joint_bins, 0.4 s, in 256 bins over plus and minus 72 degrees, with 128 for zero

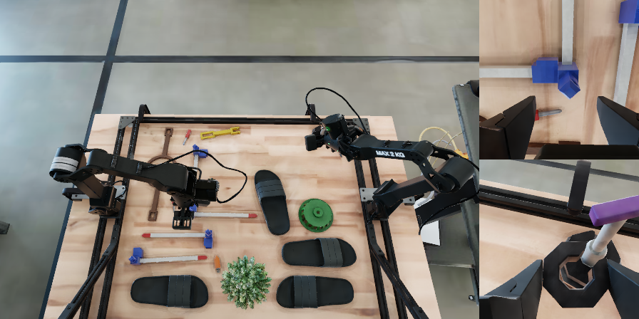R joints -48 80 28 2 19 19, 279 -287 69, 67 17 -72, 26 -97 1, 44. L joints -2 95 65 -63 0 -2, -12 184 95, -1 3 -100, -100 1 1, 46. Camera -294 14 1054, 43 0 -90, 1 -100 0

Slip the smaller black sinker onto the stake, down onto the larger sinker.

118 132 131 132 122 120 0 128 128 128 128 128 128 146
